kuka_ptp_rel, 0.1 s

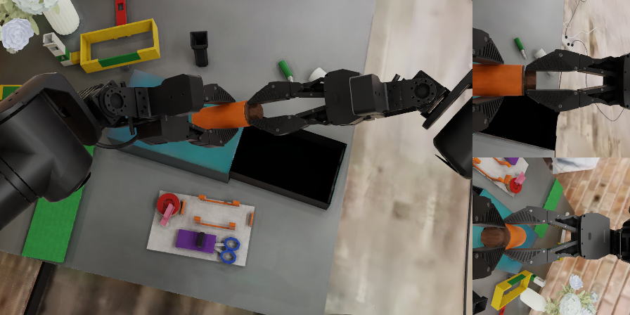R joints -47 -48 49 -105 -31 16 49, 502 7 197, 16 88 -45, 95 -1 31, 26. L joints 83 125 79 -103 47 19 -39, 510 59 174, 22 -67 -71, -95 1 -30, 43. Camera 197 81 901, 31 -4 -95, -12 -99 0

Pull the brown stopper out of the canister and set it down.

R: PTP_REL {A1 0.05, A2 -0.30, A3 -0.09, A4 -0.18, A5 -0.16, A6 -0.06, A7 0.02}
R: GRIP(13.2)
L: PTP_REL {A1 0.01, A2 0.00, A3 -0.02, A4 0.00, A5 -0.03, A6 -0.01, A7 0.05}
L: GRIP(30.3)
